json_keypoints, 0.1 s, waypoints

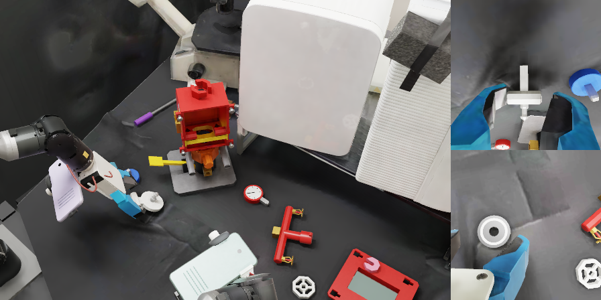R 190 -237 55, 28 36 -89, 92 -38 13, 77. L 293 86 43, 30 -19 -94, 57 82 1, 54. Camera -191 -482 1119, 53 34 -78, 54 -84 0
{"right": {"points": [156.7, -280.3, 161.8, 145.9, -218.1, 48.8, 234.7, -255.0, 61.8]}, "left": {"points": [257.1, 108.8, 155.1, 313.5, 116.1, 43.2, 271.7, 55.4, 42.5]}}

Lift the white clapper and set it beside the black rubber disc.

{"right": {"points": [155.7, -280.1, 161.6, 144.8, -217.5, 48.6, 234.8, -254.4, 62.1]}, "left": {"points": [255.6, 107.9, 153.1, 296.6, 92.9, 40.9, 285.3, 76.4, 40.8]}}
